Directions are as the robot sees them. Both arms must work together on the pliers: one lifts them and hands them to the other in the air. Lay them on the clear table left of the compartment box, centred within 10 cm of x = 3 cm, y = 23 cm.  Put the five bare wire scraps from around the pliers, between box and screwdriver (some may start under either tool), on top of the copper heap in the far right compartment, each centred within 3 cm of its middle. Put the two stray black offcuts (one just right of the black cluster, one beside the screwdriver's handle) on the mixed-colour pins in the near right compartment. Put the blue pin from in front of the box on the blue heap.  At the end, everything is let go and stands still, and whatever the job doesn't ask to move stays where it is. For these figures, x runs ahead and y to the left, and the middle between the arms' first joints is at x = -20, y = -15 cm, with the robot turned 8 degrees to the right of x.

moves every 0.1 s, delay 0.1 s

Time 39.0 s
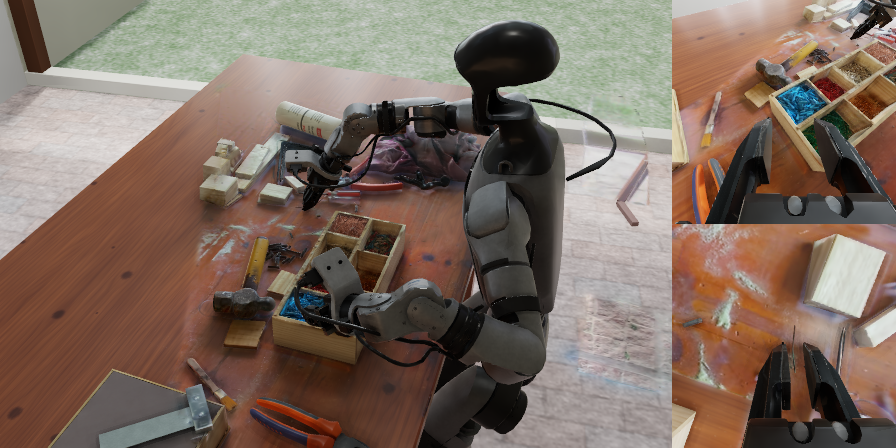C536 R478712555452588495500505600015e542655546 L487687443452553570582498558039e554668405

R504507498500500498486
R505507497499500497495
R505507497499500497500
R505507497
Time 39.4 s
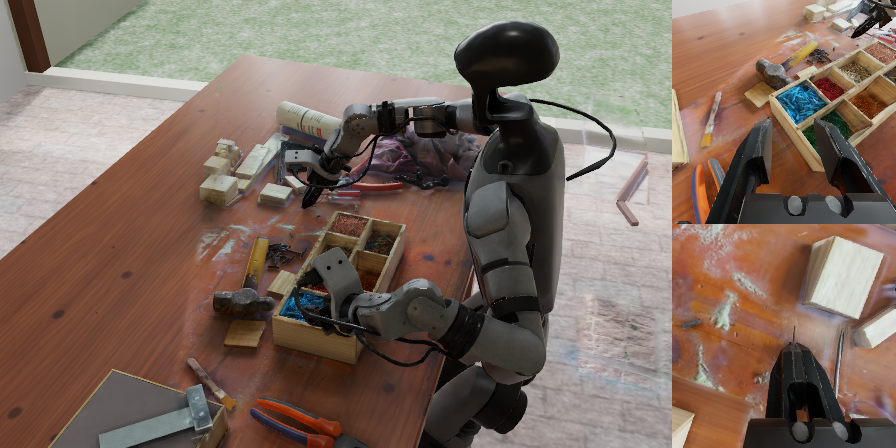C536 R478712555452588496500505600000e542655546 L487687443452553570582498558039e554668405

R505507497
R505499497
R505492497
R506484495
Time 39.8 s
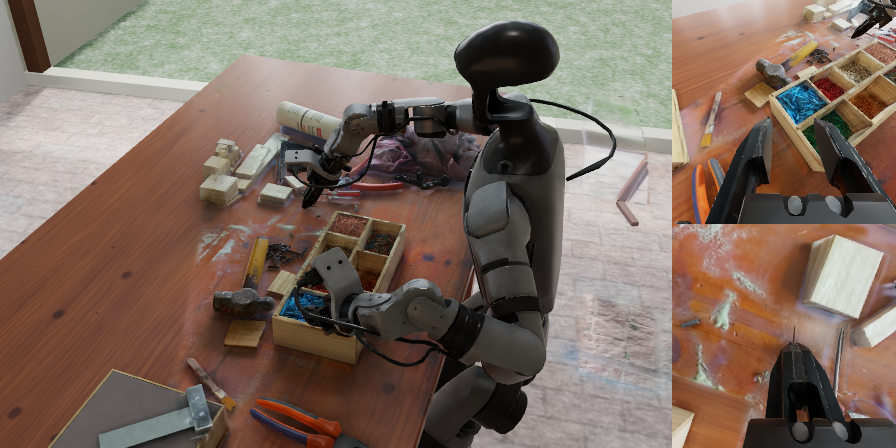C536 R478712555454588497500504600000e542655546 L487686443452553570582498558039e554668405

R502476493
R500476487
R502481483
R501488487
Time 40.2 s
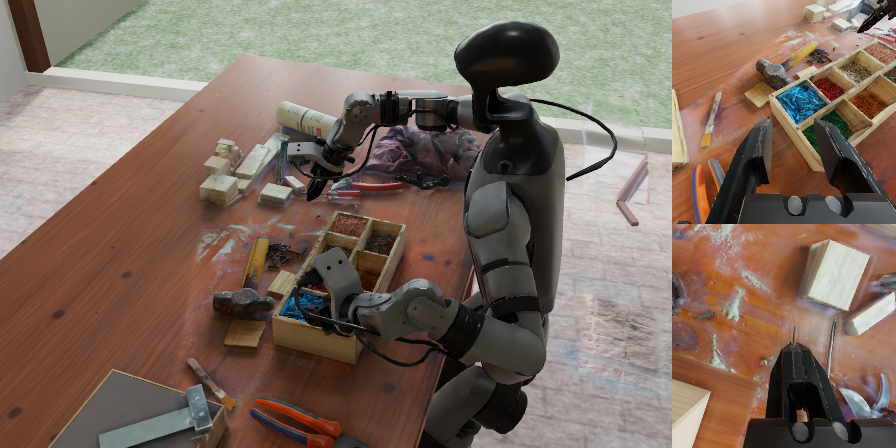C536 R480706554455589498500503600000e543652548 L487686443452553570582498558039e554668405

R500494491497500501500
R499497496
R499498497
R499498497
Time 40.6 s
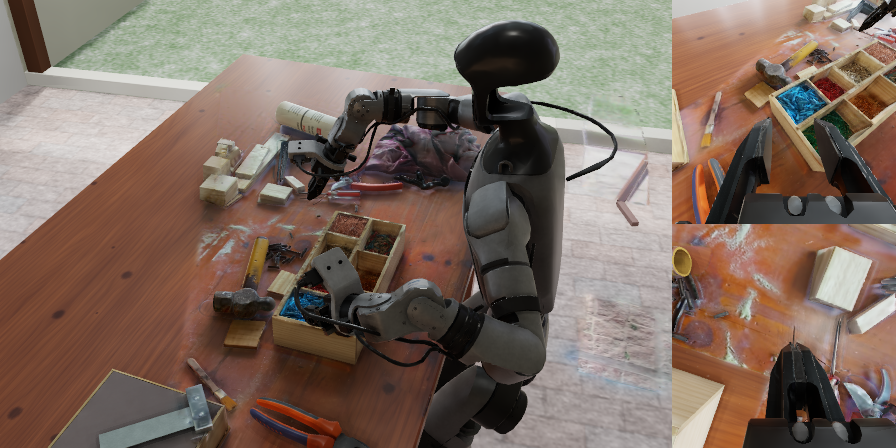C536 R481704552455589497500504600000e543652549 L487686443452553570582498558039e554668405

R499498497
R499499498
hold
hold
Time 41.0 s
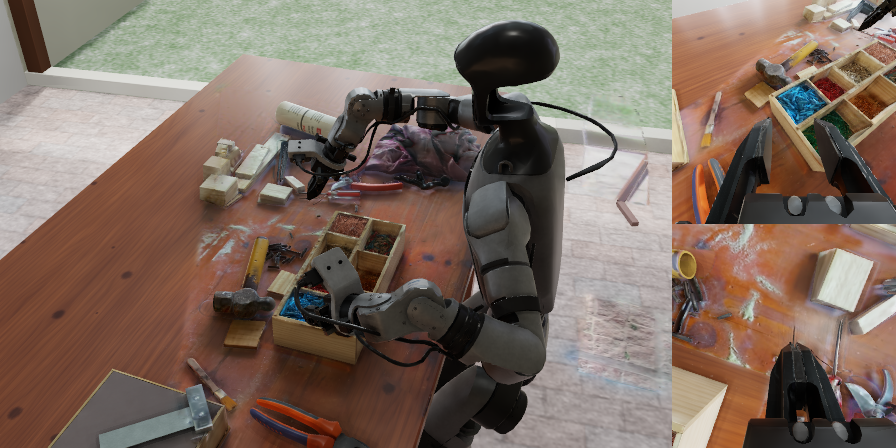C536 R481704551455589496500505600000e544652549 L487686443452553570582498558039e554668405

hold
R503496495500496500500
R505492491500491500500
R512484478500480500500
R518478468500471500500
R523475460501464500500
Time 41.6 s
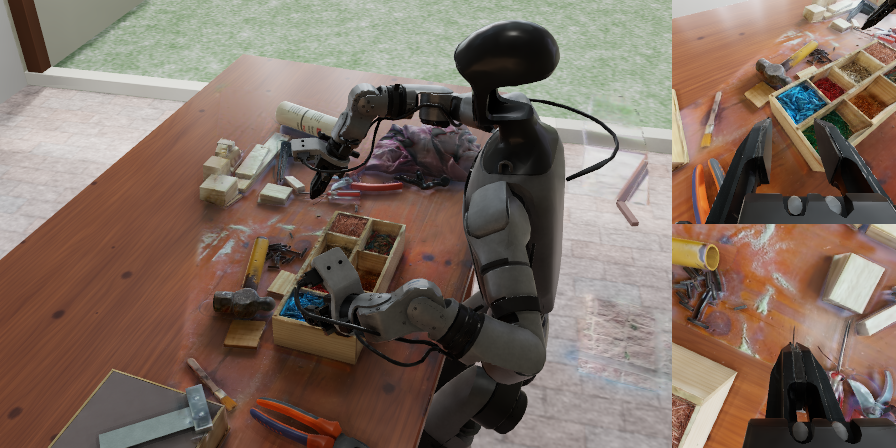C536 R483700547455589488487507599000e545650551 L487686443452553570582498558039e554668405

R525476456502462500500
R528484453502461500500
R529489452502461500500
R525500457501464500500
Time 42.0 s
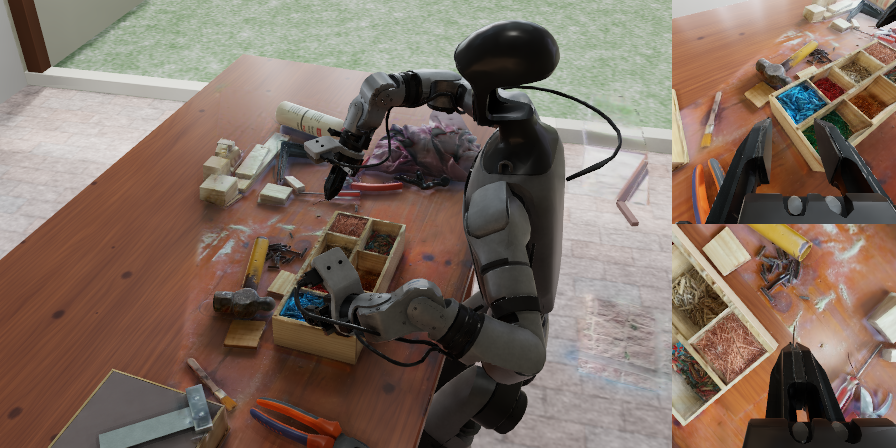C536 R490692530465588470445507583000e549645554 L487686443452553570582498558039e554668405

R522507462501468500500
R514511476501477501500
R508510484501484501500
R502506493501492502500
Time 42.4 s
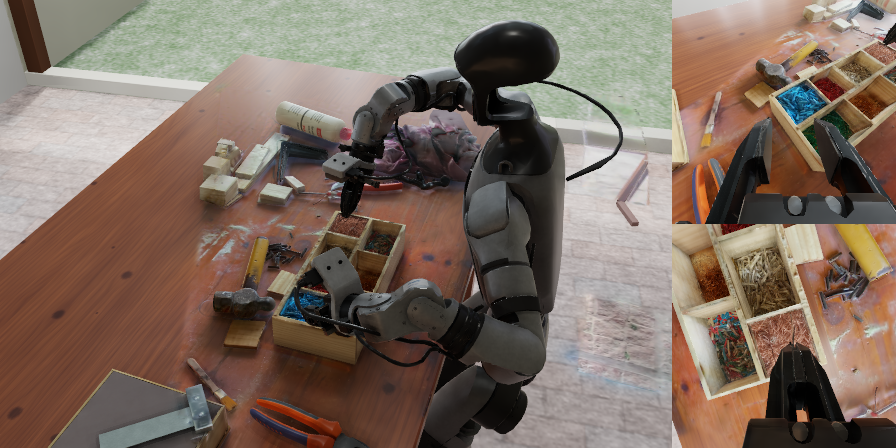C536 R496694517477588459420507560000e549644554 L487686443452553570582498558039e554668405

R501504497501496501500
hold
R499501501
R498501502
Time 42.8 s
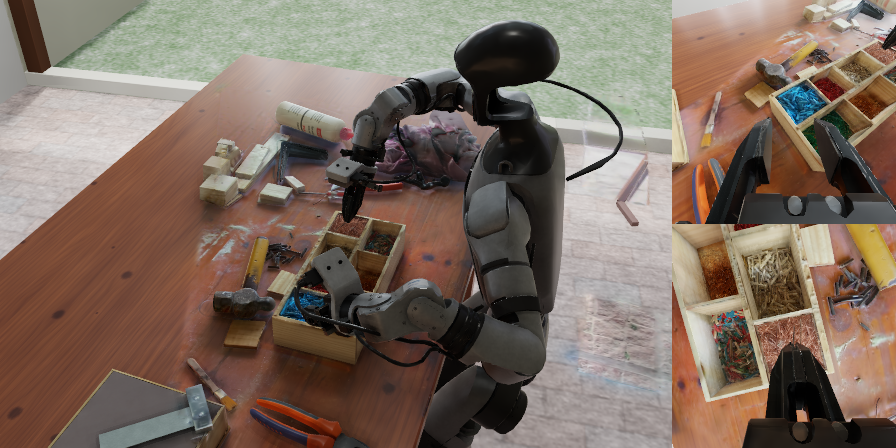C536 R497695515479588458417506556000e548644554 L487686443452553570582498558039e554668405

R498501502
R499501501
hold
hold
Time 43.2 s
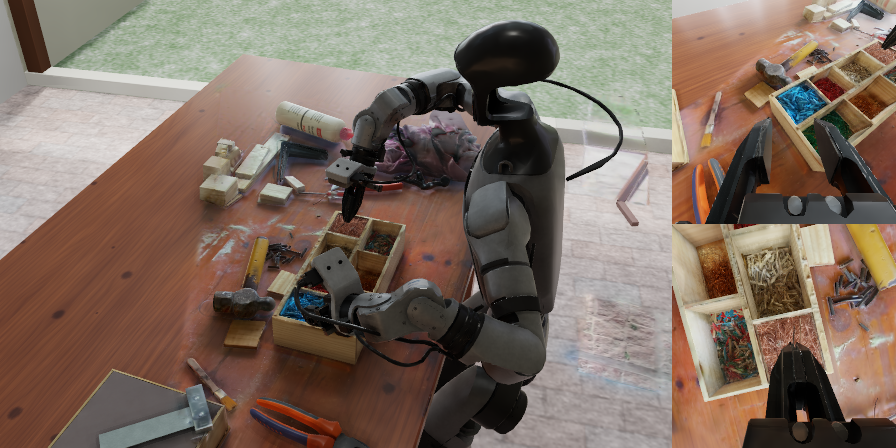C536 R497695515479588459417506555000e548644554 L487686443452553570582498558039e554668405

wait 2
R500500500500501500519
R499499500500501500519
R501493505500498500514
R501487509500495500500
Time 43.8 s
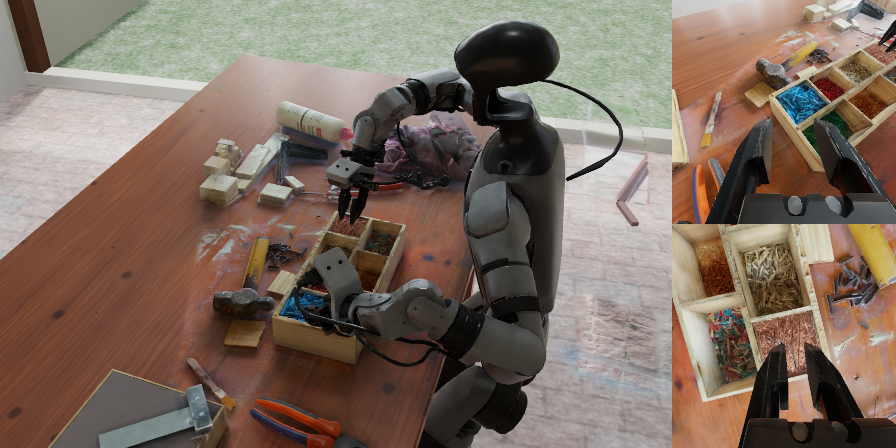C536 R497695516479589459417506556018e549644554 L487686443452553570582498558039e554668405

R504493530502486500500
R508503548504479499500
R510517562507473499500
R513528562507470499500
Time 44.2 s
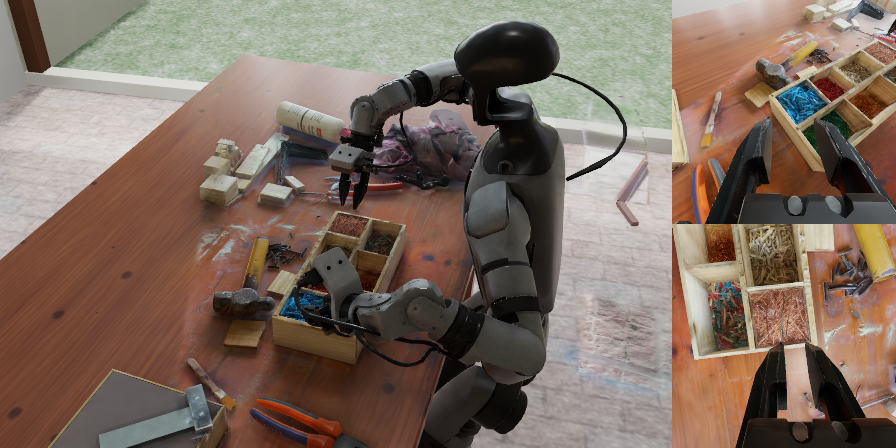C536 R498694526486589457409506542019e553641557 L487686443452553570582498558039e554668405

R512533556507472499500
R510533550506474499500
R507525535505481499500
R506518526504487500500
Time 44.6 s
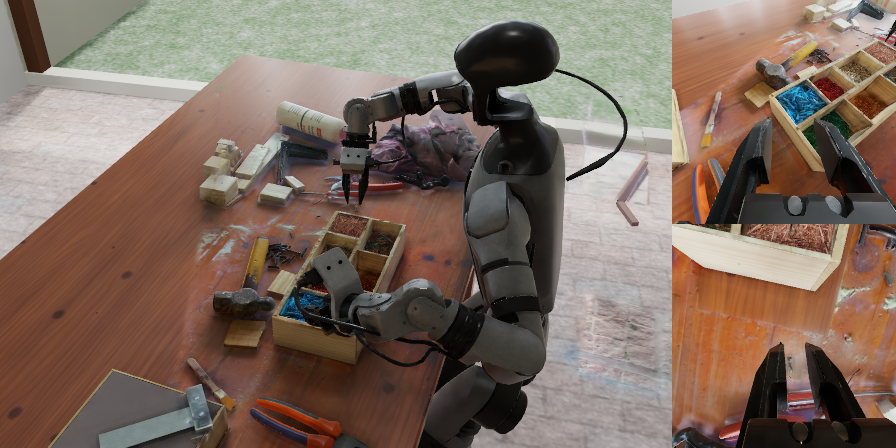C536 R501703540499591459401505515019e553646557 L487686443452553570582498558039e554668405

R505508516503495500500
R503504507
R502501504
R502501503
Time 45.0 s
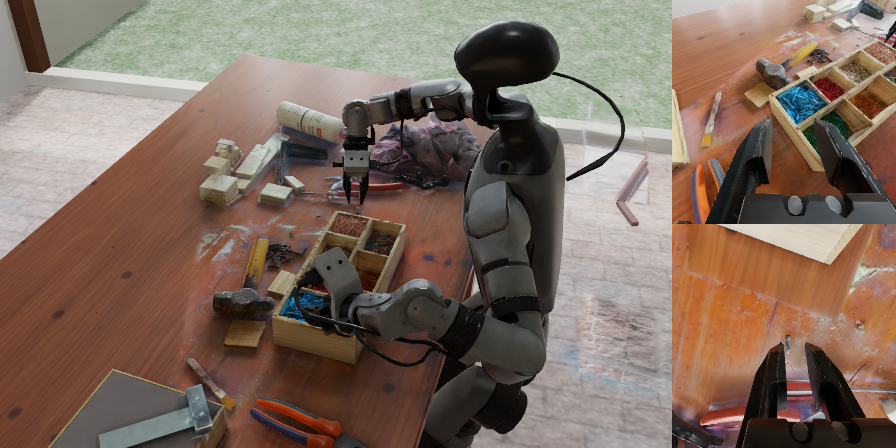C536 R502708545502593462400504504019e551650555 L487686443452553570582498558039e554668405

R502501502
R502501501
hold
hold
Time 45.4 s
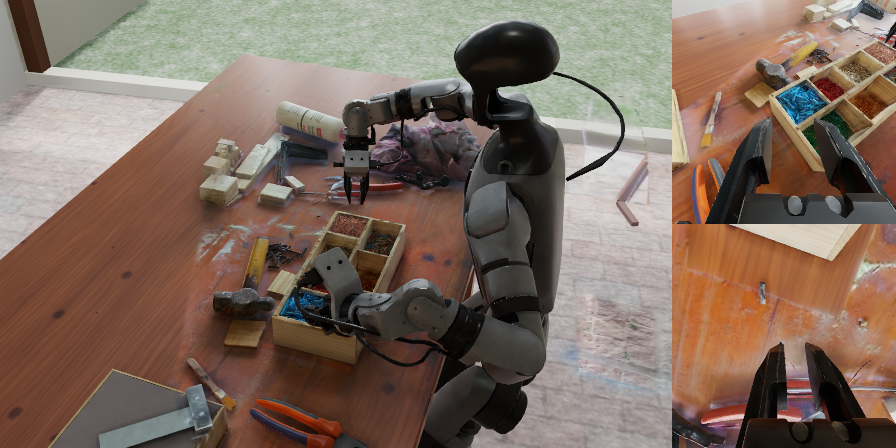C536 R503708546503593463400505504019e551650555 L487686443452553570582498558039e554668405

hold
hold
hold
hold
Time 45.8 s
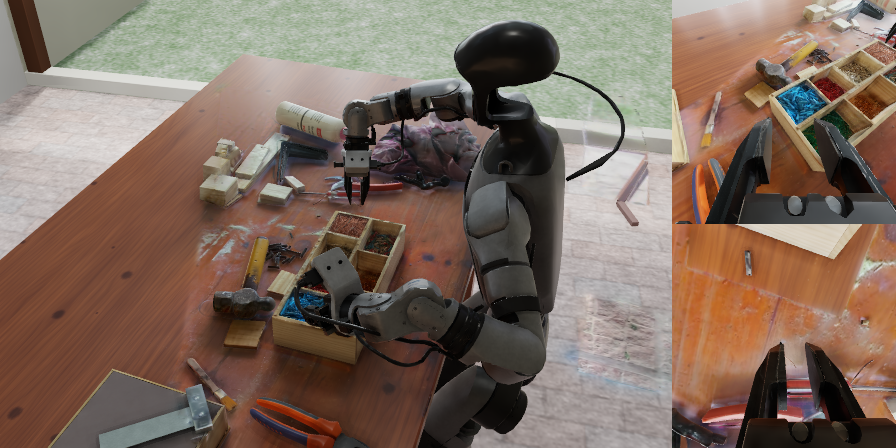C536 R503708546503593463400505504019e551650555 L487686443452553570582498558039e554668405

R502493496
R504486491
R514482473499499500500
R521483455
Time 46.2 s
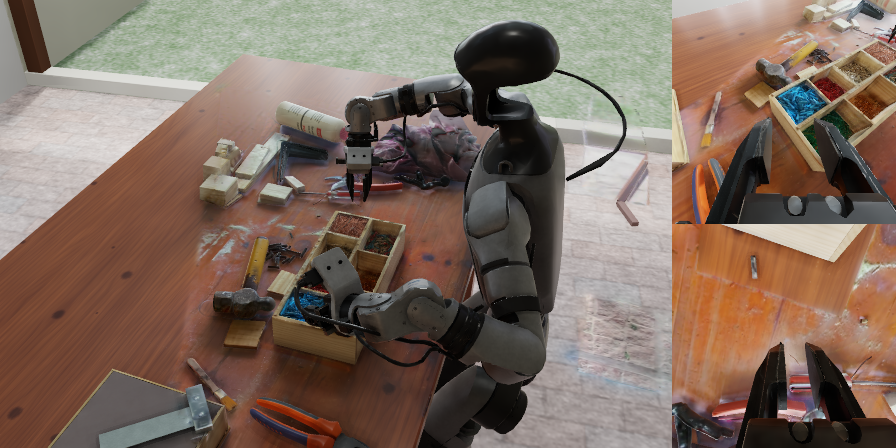C536 R504705545503593463400505505019e553648556 L487686443452553570582498558039e554668405

R526497448499497499500
R525511447499497499500
R517517464
R511517480
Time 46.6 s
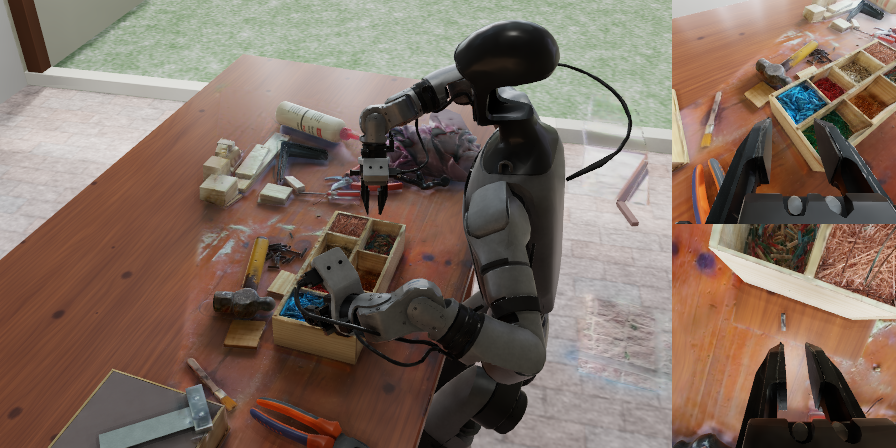C536 R512705529504593462400505502019e558643559 L487686443452553570582498558039e554668405

R504511492
R502506495
R500502498
R500502499
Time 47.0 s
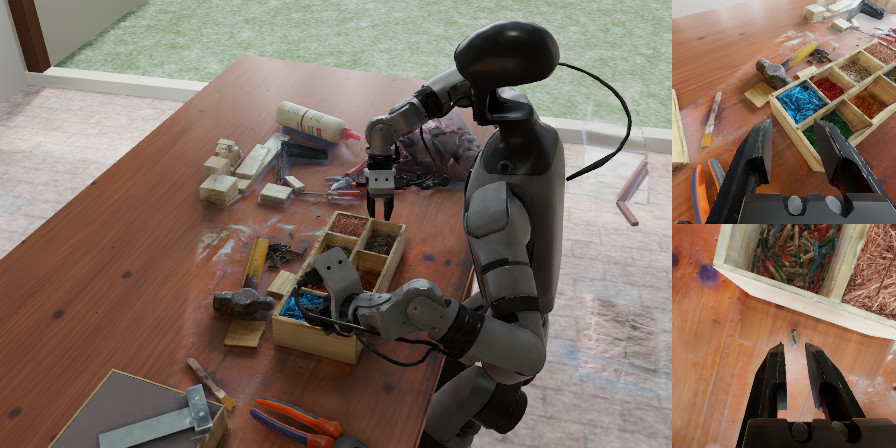C536 R514708526504592462400506504019e559645559 L487686443452553570582498558039e554668405

hold
hold
hold
hold
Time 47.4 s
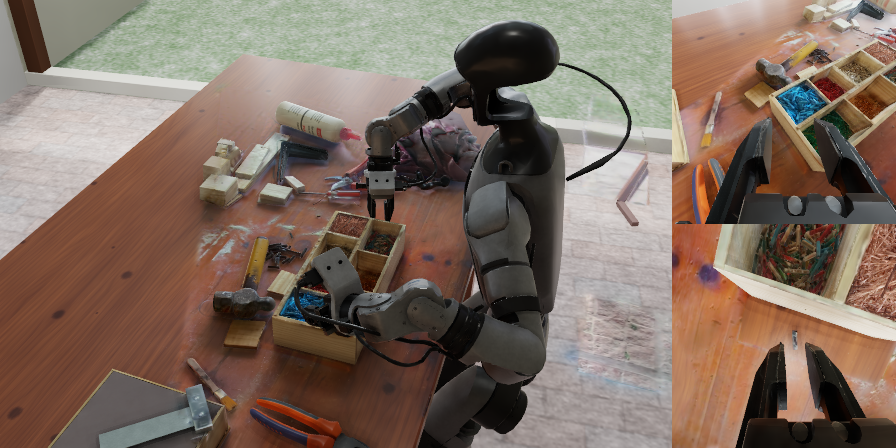C536 R514708526505592462400506503019e558645559 L487686443452553570582498558039e554668405

hold
hold
hold
R500503498
R501508497500499501500
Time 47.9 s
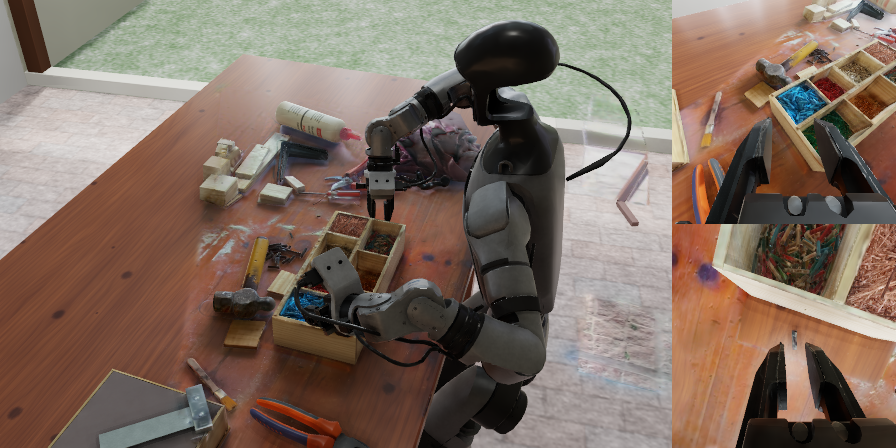C536 R514708526504592462400506503019e558645559 L487686443452553570582498558039e554668405

R501512497
R501513499
R502511500
R502508501
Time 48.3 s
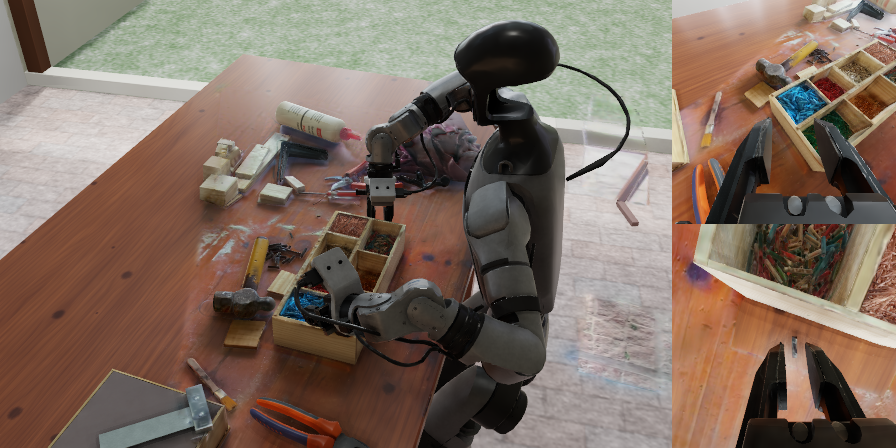C536 R514711524503592462400505502019e558647559 L487686443452553570582498558039e554668405

R502504501
R502504501
R503504501501500499481
R503504501501500499481
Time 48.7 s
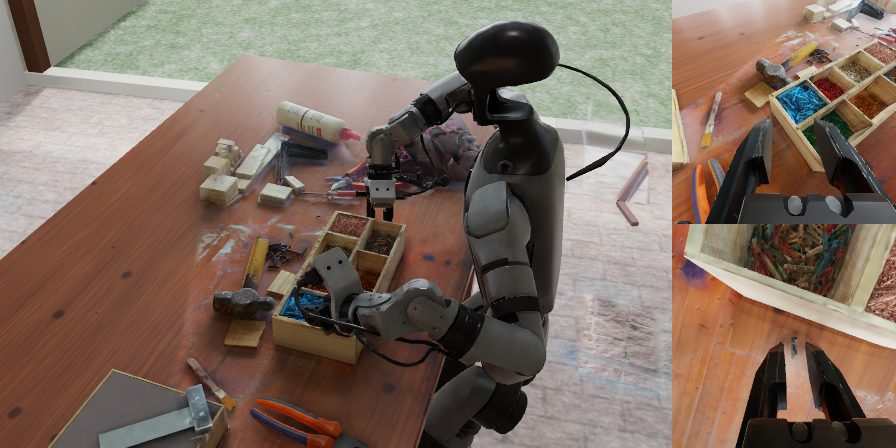C536 R514712524503592462400504502019e558647559 L487686443452553570582498558039e554668405

R503504501501501499492
R502504502
R502503502
R502504502
R502497502
R502490502
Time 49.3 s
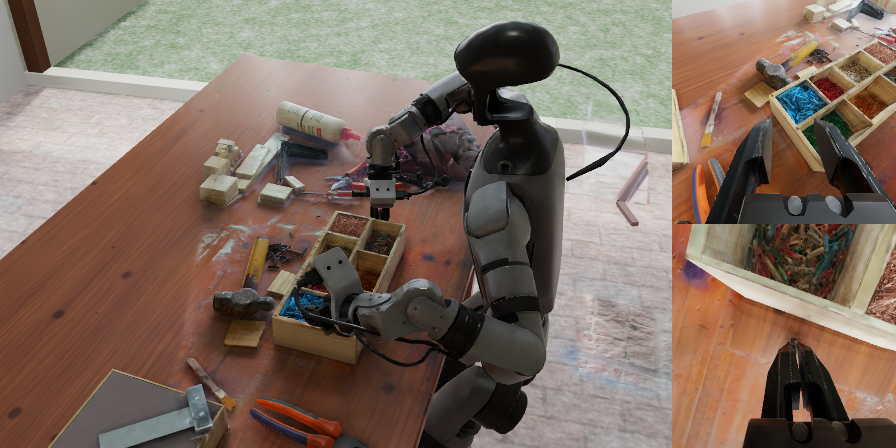C536 R514712524503592462400504501004e558647559 L487686443452553570581498558039e554668405

R504481502
R505475499
R508477497
R511482496
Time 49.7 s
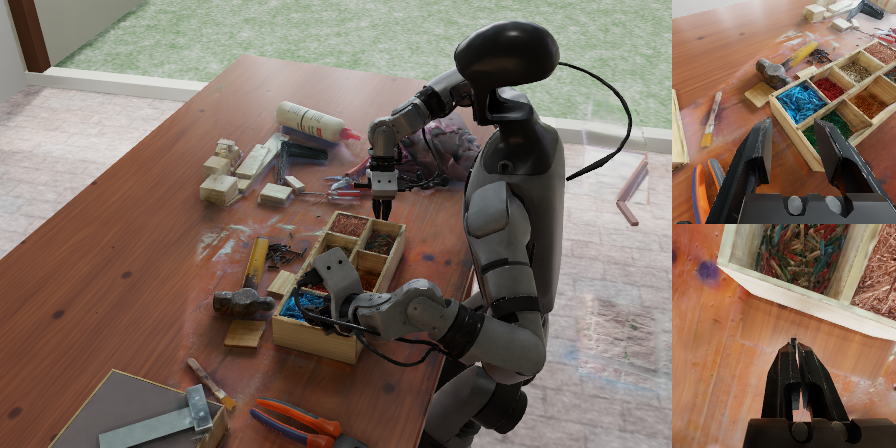C536 R515707526503593464400504503004e560644559 L487686443452553570581498558039e554668405

R508489497
R504493497
R500496497
R500496498
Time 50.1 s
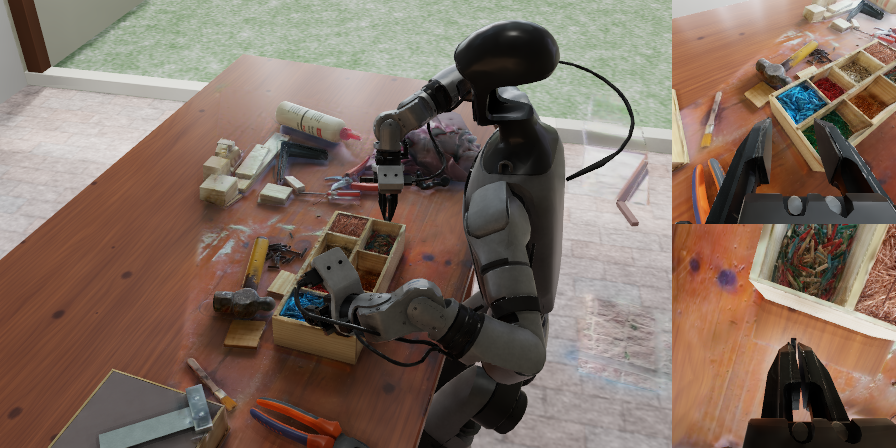C536 R517704525503593463400505502004e562642560 L487686443452553570581498558039e554668405

R499497499
R499497498
R500497499
R500498500
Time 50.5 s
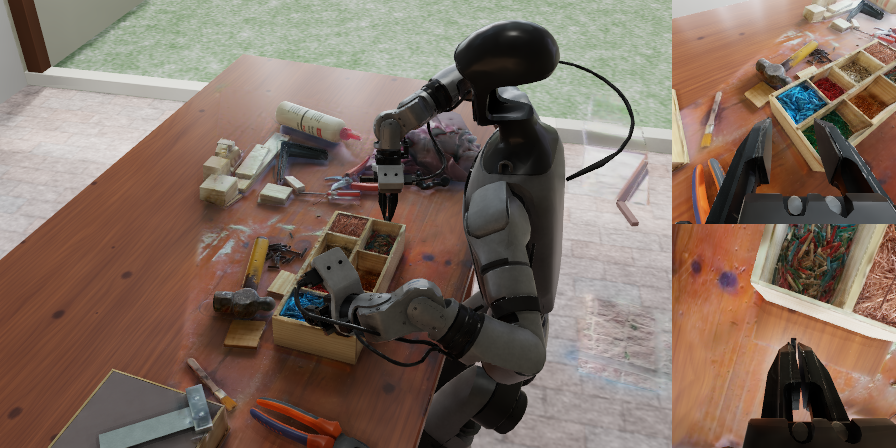C536 R517704525503593463400505502004e562642560 L487686443452553570581498558039e554668405

hold
hold
hold
hold
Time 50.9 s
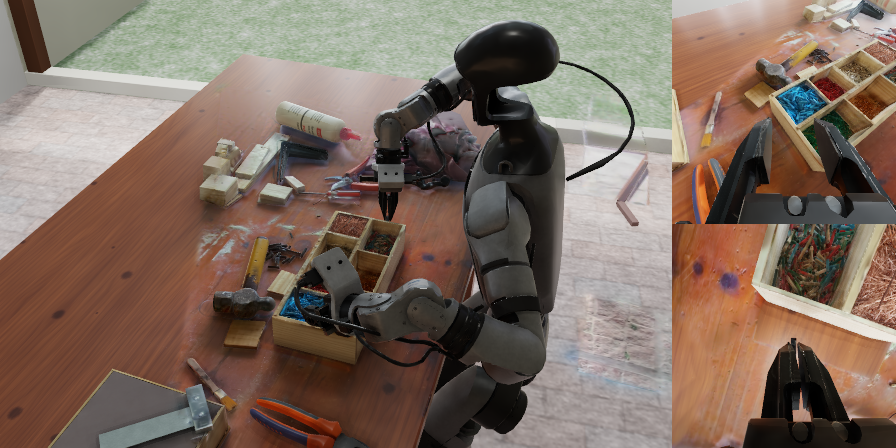C536 R517703525503593463400505502004e562641560 L487686443452553570581498558039e554668405

R499491499
R499482498
R497465485500501500497
R495454472500502499497
R492471451499503498497
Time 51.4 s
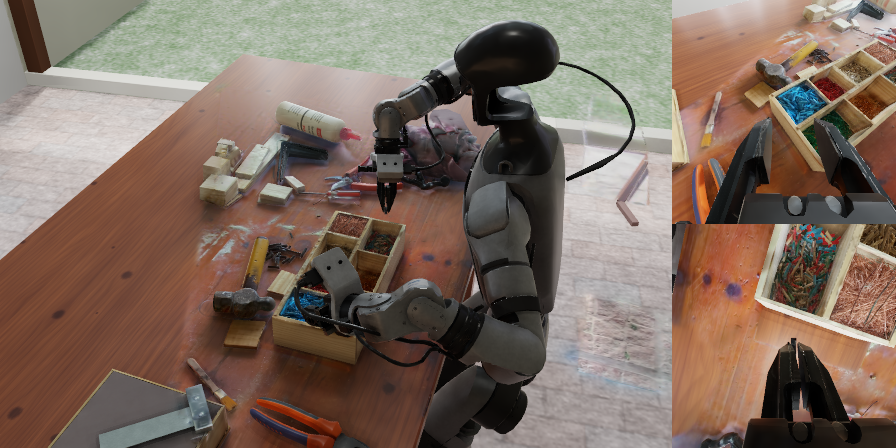C536 R516695522502593463400503503004e560639559 L487686443452553570581498558039e554668405

R490495438499503497497
R492525447500504497497
R491538465502506499497e468536479
R494537485502505500497e485534488
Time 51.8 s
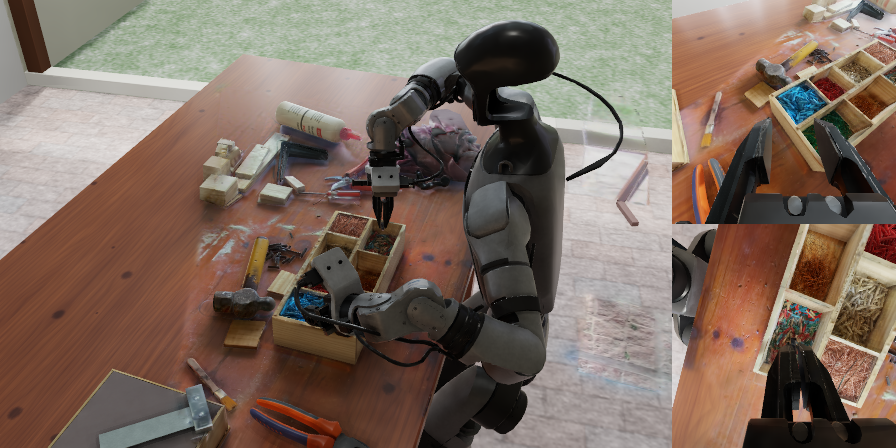C536 R513694502505592461400506503004e547640553 L487686443452553570581498558039e554668405

R493527495502503502497
R492512503502502504497
R497507501
R499504501
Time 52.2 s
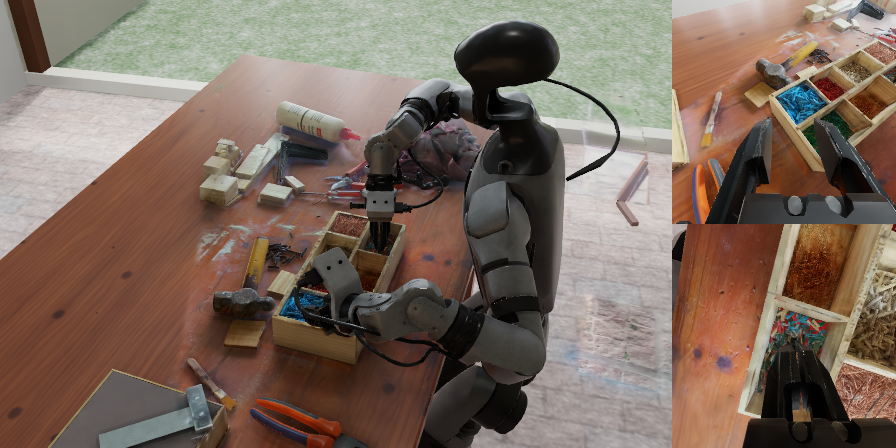C536 R512702500503592462400506507004e544648551 L487686443452553570581498558039e554668405

R500503501
R500503501
R500503501
hold
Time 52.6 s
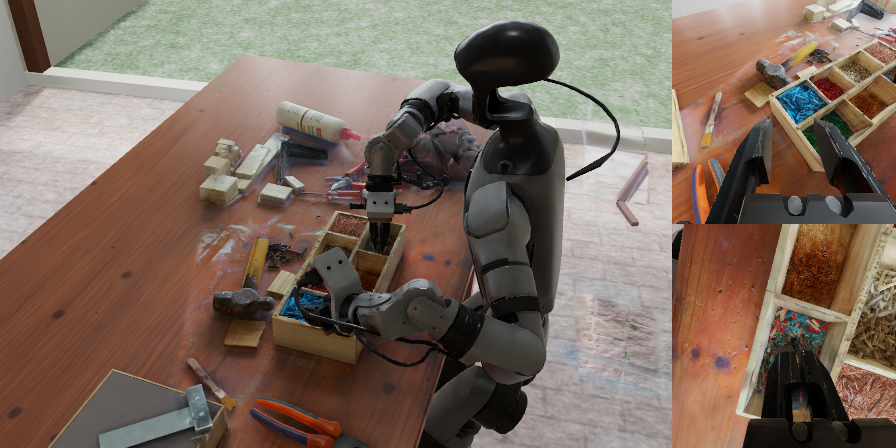C536 R512703500503593462400506507004e544648551 L487686443452553570581498558039e554668405

hold
hold
hold
hold
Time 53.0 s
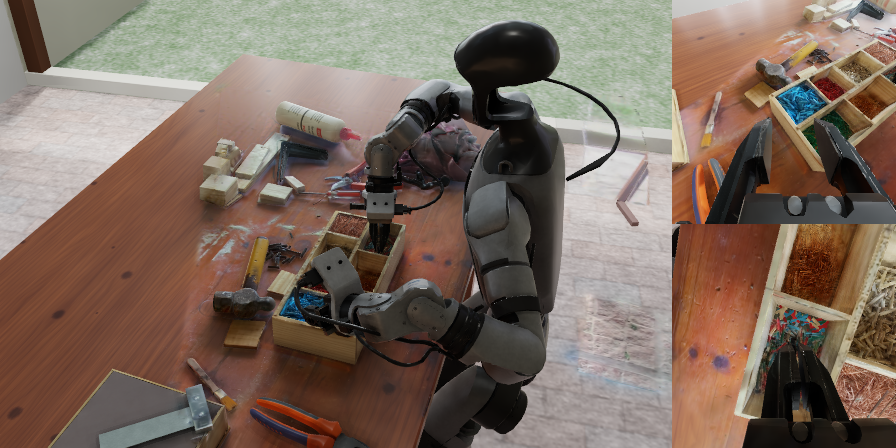C536 R512703500502593463400505507004e544648551 L487686443452553570581498558039e554668405

R500499499500500500514
R500499499500500500509
R500491500500502500506
R499482501501503500500
R494463510501509500500
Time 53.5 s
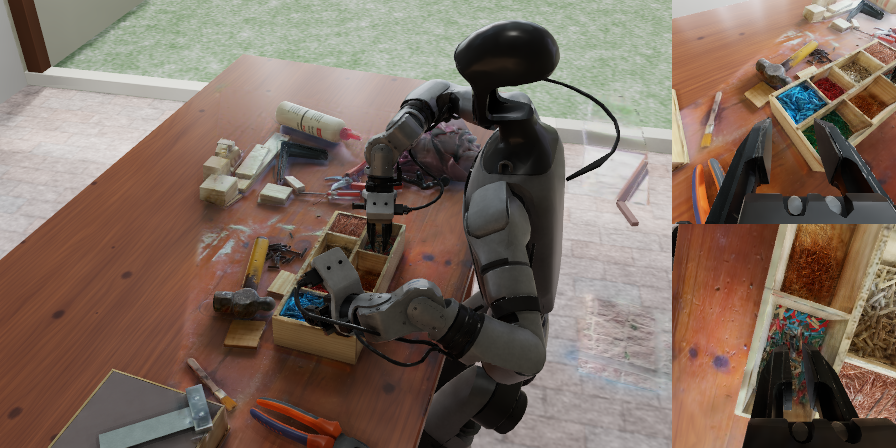C536 R511702500502593463400505508013e544647551 L487686443452553570581498558039e554668405

R489451519502514501500
R481456536503518500500
R475468546503518500500
R469488557503520500500
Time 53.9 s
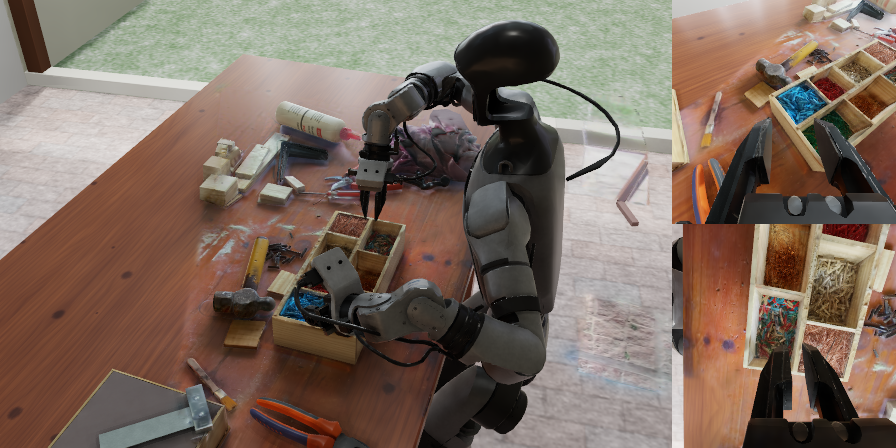C536 R507688509495594467403504523013e546639553 L487686443452553570581498558039e554668405

R465501562504520501500
R465515562504519501500
R466523563505520501500
R468531561505520501500
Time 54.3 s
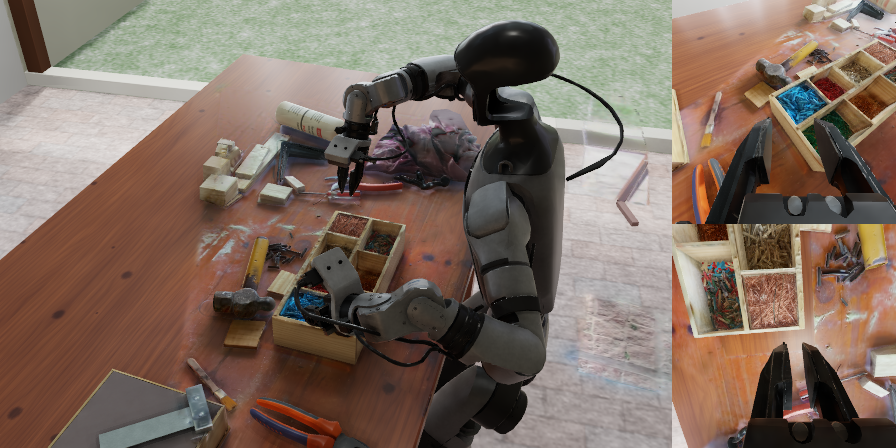C536 R496689530488595472411502545013e548639554 L487686443452553570581498558039e554668405

R469534558505520502500e486526490
R473535552505518502500e484527486
R475532547505517503500
R482521535504513503500
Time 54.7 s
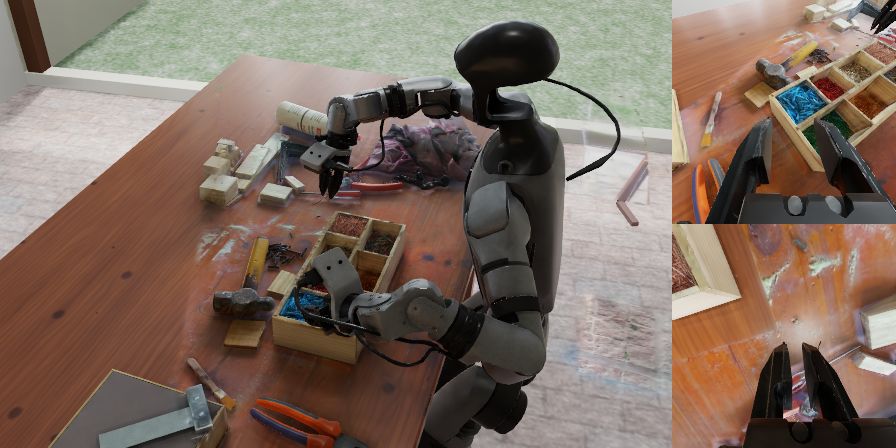C536 R486703548483596479423500563013e544647551 L487686443452553570581498558039e554668405

R489515527503510502500
R495505517502505501500
R498501508
R499498505
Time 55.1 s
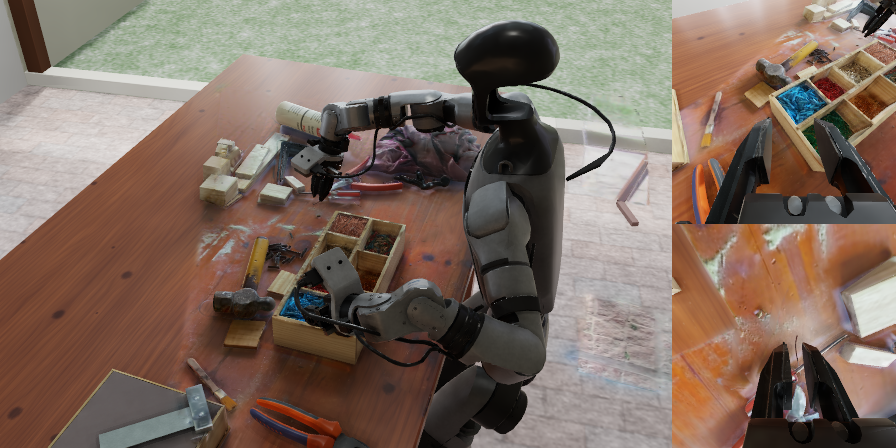C536 R483709556480597484429497571013e540651546 L487686443452553570581498558039e554668405

R499497503
R500497503
R499497502
R499497502
